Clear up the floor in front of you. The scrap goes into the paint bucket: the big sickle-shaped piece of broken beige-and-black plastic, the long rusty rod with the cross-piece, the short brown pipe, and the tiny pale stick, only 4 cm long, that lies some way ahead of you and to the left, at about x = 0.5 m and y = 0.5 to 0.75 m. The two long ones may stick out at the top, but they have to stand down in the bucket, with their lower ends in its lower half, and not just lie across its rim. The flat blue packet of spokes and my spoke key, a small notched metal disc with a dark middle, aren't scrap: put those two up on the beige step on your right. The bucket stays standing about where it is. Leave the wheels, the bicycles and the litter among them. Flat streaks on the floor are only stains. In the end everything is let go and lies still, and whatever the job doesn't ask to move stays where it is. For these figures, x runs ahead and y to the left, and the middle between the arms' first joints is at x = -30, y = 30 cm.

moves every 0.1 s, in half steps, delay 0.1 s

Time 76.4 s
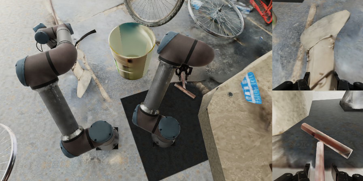C563 R592759404504564423400500495045 L378745431544585470424518437048

hold
R502498498500500500466
R502498500500500500481
R500498500500500500485
R500498500500500500485
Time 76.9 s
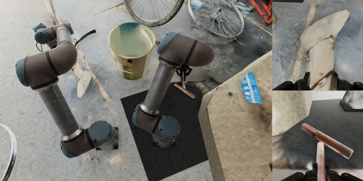C563 R592758404504564423400500495016 L378745431544585470424518437048

R500498500500500500485
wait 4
R500496500
R500492502
R500480502
R500468502
R500460502
R500454502
R500462502
R500472502
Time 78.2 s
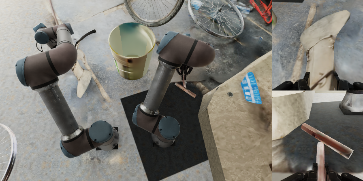C563 R592753404504564423400500495016 L378745431544585470424518437048

R500484502
R500492502
R500496502
hold
hold
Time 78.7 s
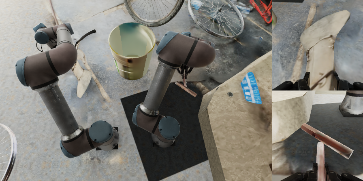C563 R592751404504564423400500495016 L378745431544585470424518437048

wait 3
R500494506502500498490
R493476520508504490490
R484446545519510481490
R471406573531516469490
R453364598544524458490
R435320617556532451490
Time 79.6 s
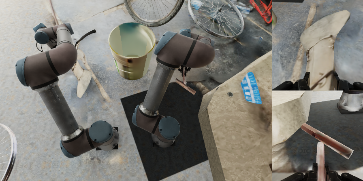C563 R589741412507572431401512502016 L378745431544585470424518437048

R414278626567540445490
R427318599554532456490
R408288596562538459490
R388260587570542461490
R407304566557534471490
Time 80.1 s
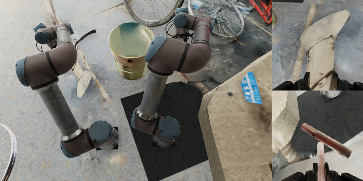C563 R576710428516588454409531528016 L378745431544585470424518437048

R385266559569542473490
R368238542575546477490
R391288527563538483490
R371256512571542487490
R406322502550530492490
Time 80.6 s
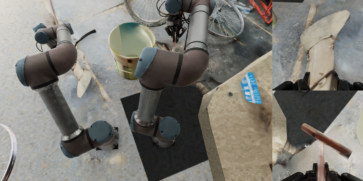C563 R558676435520596483422526556016 L378745431544585470424518437048

R386292487560536497490
R375268468566538501490
R397312469554530502490
R390296453558532507490
R391300441556532511490
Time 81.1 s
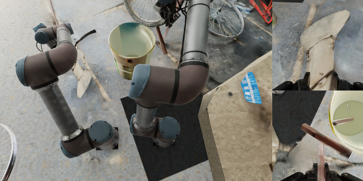C563 R542646431520598509433507574016 L378745431544585470424518437048

R393304433553530514490
R405324432549526514490
R427366443537520514490
R452412460526514509490
R473448477514508507490
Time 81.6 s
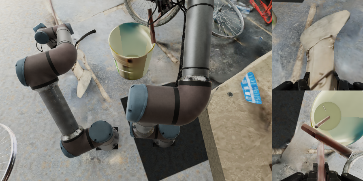C563 R529623422516595528443486581016 L378745431544585470424518437048

R486472489508504502490
R494486496
R498494498
hold
hold
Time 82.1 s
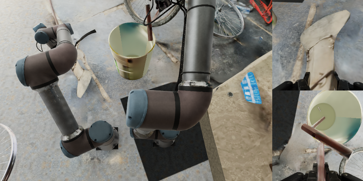C563 R528620421515594531444483581016 L378745431544585470424518437048

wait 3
R495522516498498500490
R480580551492494500490
R453666598482488499490
R420770634472480497490
R429740615476484497490
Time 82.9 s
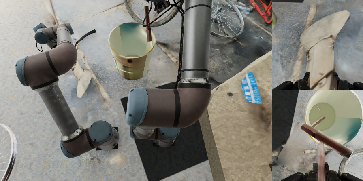C563 R523635431515595526441487580016 L378745431544585470424518437048

R444686582482488497490
R425740575478484495490
R442686551482488497490
R410776552476482495490
R428722535480486495490
